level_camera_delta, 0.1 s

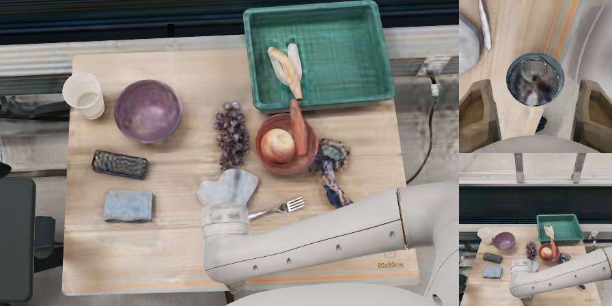R -4 1227 168, 0 100 0, 31 0 -95, 112. Camera 1322, 0 95 31, 100 0 0

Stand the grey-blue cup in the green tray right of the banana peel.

R499504500499500506501
